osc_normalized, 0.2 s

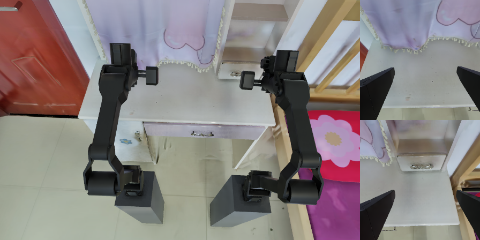R 351 -235 271, 75 -1 -66, -2 -100 -1, 86. L 354 234 281, 77 1 -63, 0 -100 -1, 86. Camera -193 48 876, 51 2 -86, 4 -100 1

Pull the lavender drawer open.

[-0.015, 0.017, -0.027, -0.021, 0.004, 0.023, -0.07, 0.000, 0.000, 0.000, 0.000, 0.000, 0.000, -1.00]
